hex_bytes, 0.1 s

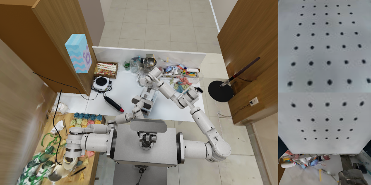R 119 1115 677, 15 92 35, -92 0 39, 94. L 78 1141 590, 29 70 65, 91 0 -41, 91. Camera 1315, 1 87 49, 100 -1 0

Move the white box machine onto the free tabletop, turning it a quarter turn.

7C67FF76D8008008000008077FF8008067D87F0757
